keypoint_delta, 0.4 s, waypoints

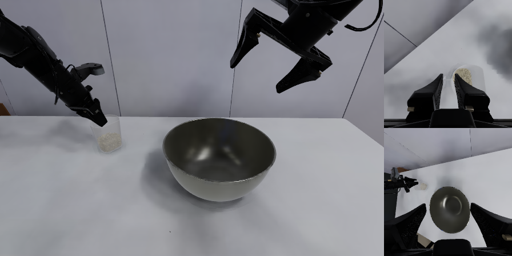R 124 107 389, -45 81 37, 89 45 9, 100. L -239 258 497, 33 89 32, 73 -2 -69, 24. Camera 327, 0 50 87, 100 -1 0

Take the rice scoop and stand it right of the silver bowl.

R476506450522510530535450575 L511402496484503510521502478
